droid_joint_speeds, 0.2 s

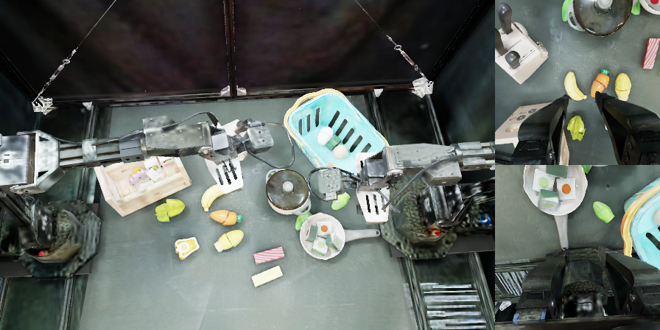R joints -4 -32 41 0 80 0, 9 -282 167, 0 0 -100, 100 -5 0, 36. L joints 9 13 -8 6 73 -10, 90 16 189, 13 -19 -97, -95 -30 -7, 30. Camera -252 -10 973, 42 -2 -91, -5 -100 0

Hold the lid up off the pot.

[0.57, 0.15, 0.50, 0.01, -0.64, 0.56, 0.23, 0.02, 0.64, -0.83, -0.14, 0.08, 0.21, 0.31]
